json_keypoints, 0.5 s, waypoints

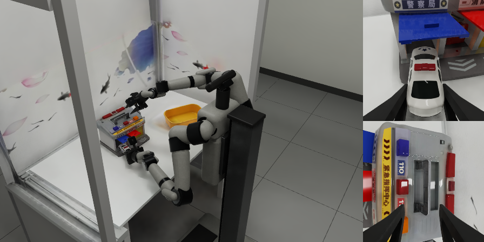R 597 54 231, 54 40 -74, 81 -4 58, 40. L 506 167 49, 92 -22 -32, -23 -97 0, 40. Base. Camera -672 1101 1264, 54 -63 -56, -76 -65 0
{"right": {"points": [532.0, 6.3, 319.8, 572.8, 54.8, 213.6, 621.7, 52.7, 248.4]}, "left": {"points": [395.6, 192.9, 87.7, 499.4, 137.8, 49.0, 512.9, 196.1, 48.8]}, "base": [0.0, 0.0, 0.000]}

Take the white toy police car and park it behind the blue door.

{"right": {"points": [532.0, 6.0, 319.7, 572.2, 54.5, 213.0, 622.4, 52.4, 248.8]}, "left": {"points": [434.2, 171.5, 86.6, 544.0, 135.8, 46.9, 549.5, 180.8, 47.4]}}
